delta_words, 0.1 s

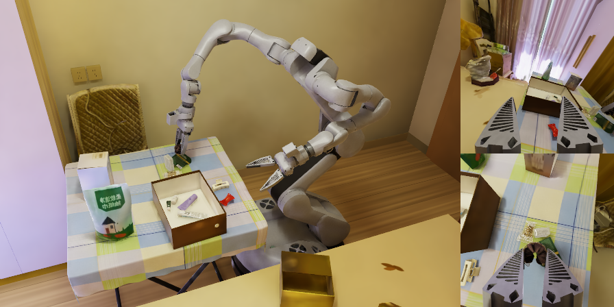R -257 1164 1746, -20 97 -12, -51 0 86, 56. L 104 1049 1352, -89 34 -30, -40 -30 87, 119. Camera 1286, 0 56 83, 100 0 0

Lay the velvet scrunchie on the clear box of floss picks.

R left 28 up 23 away 9 tipaway 1 ccw 4 tipright 1 close 3
